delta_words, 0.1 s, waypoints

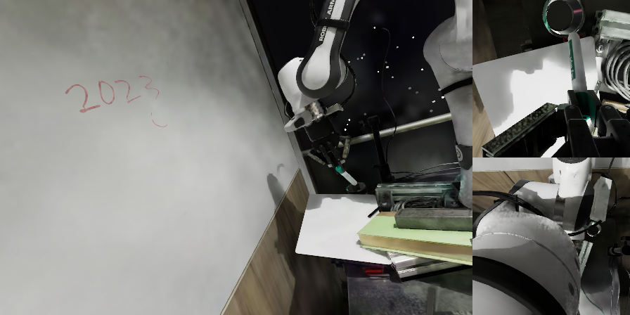R 221 287 676, 11 99 -9, 80 -14 -58, 16. Camera 451, -8 19 98, 92 39 0

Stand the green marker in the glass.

R right 12 up 12 away 40 tipnear 11 ccw 3 tipleft 3 close 15
